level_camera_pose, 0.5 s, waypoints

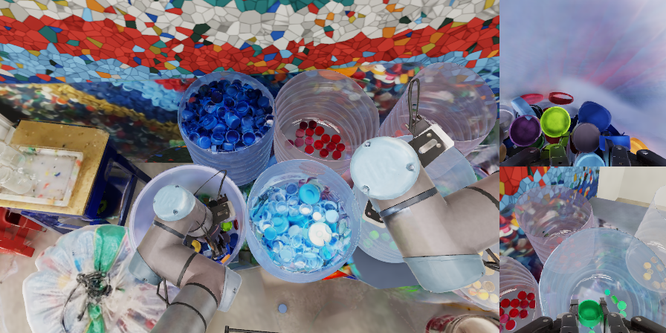R 309 611 241, 48 82 30, 52 0 -85, 24. L -79 927 162, 25 97 -7, 33 -15 -93, 39. Camera 1005, 0 92 38, 100 0 0
R577653310548582530552500415024 L480732291525597493533485407039

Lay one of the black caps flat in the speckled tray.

R586655312548582530552500415000 L480732291525597493533485407000
